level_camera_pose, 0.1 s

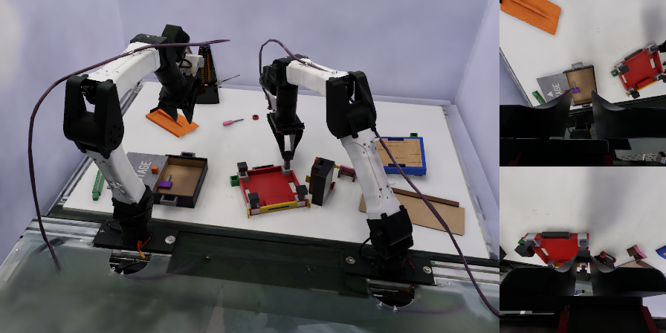R 110 788 1031, 0 100 -1, 97 1 23, 25. L -177 664 1027, 19 87 46, 94 -2 -34, 40. Camera 863, 0 63 77, 100 0 0
R527697508500600499597501523025 L456666507519587546594498466040

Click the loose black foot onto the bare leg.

R528698507500600499597500524010
